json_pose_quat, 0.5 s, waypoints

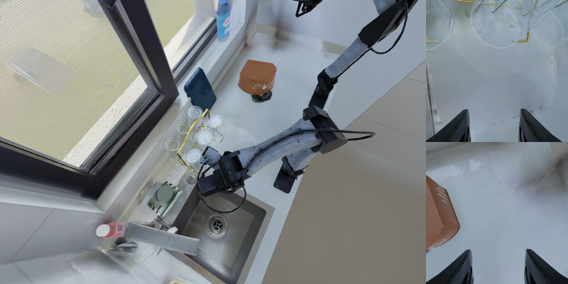R 244 -339 303, 41 -10 -91, -25 -97 -1, 42. L 242 365 140, 40 -42 -82, -8 -90 42, 39. Camera 124 560 818, 27 -33 -91, -87 -49 -8
{"right": {"position": [0.244, -0.339, 0.303], "rotation": [0.023, 0.969, -0.126, 0.213], "gripper": 0.042}, "left": {"position": [0.242, 0.365, 0.140], "rotation": [0.219, 0.954, 0.003, 0.206], "gripper": 0.039}}

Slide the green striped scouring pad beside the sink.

{"right": {"rotation": [0.024, 0.969, -0.126, 0.213]}, "left": {"position": [0.290, 0.531, 0.079], "rotation": [0.067, 0.970, 0.010, 0.232], "gripper": 0.038}}
